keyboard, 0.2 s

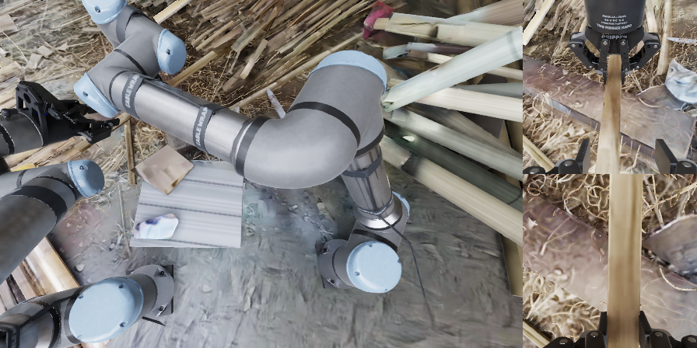R -298 596 504, -4 99 16, 77 14 -62, 29. L -391 525 355, 41 61 68, 79 14 -60, 60. Camera 765, 6 94 34, 100 -7 0

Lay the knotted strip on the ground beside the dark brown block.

R> a2 r1 s5 x29 L> x1
